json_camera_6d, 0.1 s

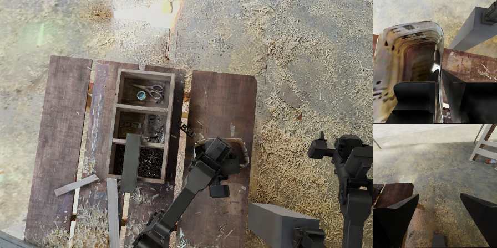R 463 37 1194, 8 -67 74, 99 12 0, 86. L 129 152 1320, 43 10 90, 9 98 -15, 3. Camera 1480, 1 -13 -99
{"right": {"position": [0.463, 0.037, 1.194], "rotation": [0.090, -0.730, -0.678, 0.993, 0.118, 0.004], "gripper": 0.086}, "left": {"position": [0.129, 0.152, 1.320], "rotation": [0.899, -0.147, -0.413, 0.092, 0.984, -0.151], "gripper": 0.003}}

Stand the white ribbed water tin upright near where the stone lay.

{"right": {"position": [0.463, 0.037, 1.194], "rotation": [0.090, -0.730, -0.677, 0.993, 0.118, 0.005], "gripper": 0.086}, "left": {"position": [0.128, 0.154, 1.324], "rotation": [0.901, -0.149, -0.407, 0.092, 0.983, -0.157], "gripper": 0.000}}
